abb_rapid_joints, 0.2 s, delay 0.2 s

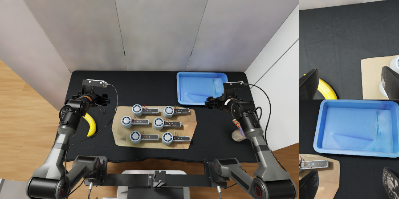R joints 5 62 -50 -1 45 1, 290 -284 249, 59 7 -81, 9 -100 -2, 79. L joints -6 61 -49 2 43 -1, 293 287 262, 63 -3 -78, -8 -100 -3, 80. Camera -110 30 1013, 46 1 -89, 2 -100 0
T_ROB_R: MoveAbsJ [5.1,61.6,-49.8,-0.9,45.0,0.7], vmax, fine, tool0;
T_ROB_R: g_MoveTo 79.4;
T_ROB_L: MoveAbsJ [-5.6,60.7,-48.9,2.1,42.7,-0.8], vmax, fine, tool0;
T_ROB_L: g_MoveTo 79.6;

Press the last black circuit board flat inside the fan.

T_ROB_R: g_MoveTo 80.0;
T_ROB_L: MoveAbsJ [-6.1,61.5,-50.3,1.1,45.1,-1.1], vmax, fine, tool0;
T_ROB_L: g_MoveTo 80.2;
